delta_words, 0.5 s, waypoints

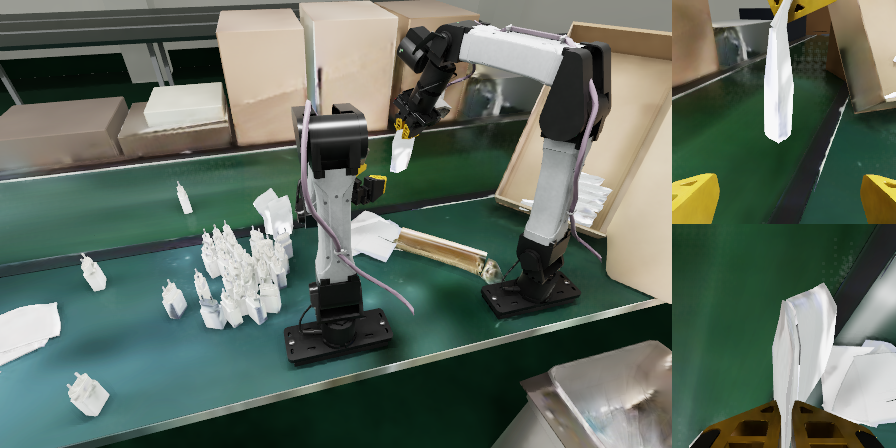R 167 383 794, -24 93 29, 58 37 -72, 1. L 88 459 732, 80 5 60, 61 -1 -80, 68. Camera 613, 0 65 76, 100 0 0

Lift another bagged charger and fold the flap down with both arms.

R tipaway 0 close 1 L right 5 down 8 away 9 tipnear 1 ccw 1 close 1
